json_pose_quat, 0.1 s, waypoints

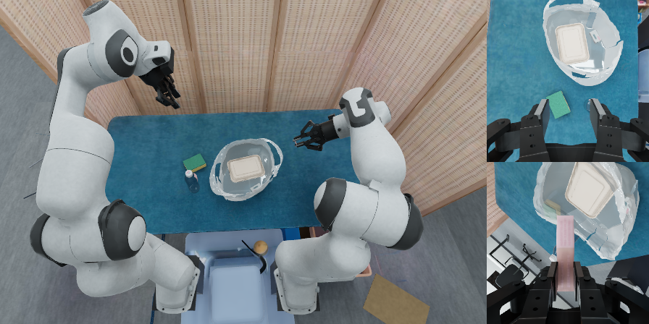R 458 -245 327, 0 81 -59, -69 -43 -58, 15. L 473 209 547, 4 -34 -94, -99 -10 -1, 40. Camera -134 -8 1198, 49 -1 -87, 0 -100 2
{"right": {"position": [0.458, -0.245, 0.327], "rotation": [0.421, -0.827, 0.332, 0.170], "gripper": 0.015}, "left": {"position": [0.473, 0.209, 0.547], "rotation": [0.115, 0.730, -0.660, 0.134], "gripper": 0.040}}

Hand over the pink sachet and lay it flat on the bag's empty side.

{"right": {"position": [0.443, -0.272, 0.264], "rotation": [0.276, -0.929, 0.244, 0.033], "gripper": 0.000}, "left": {"position": [0.467, 0.212, 0.548], "rotation": [0.115, 0.722, -0.671, 0.126]}}
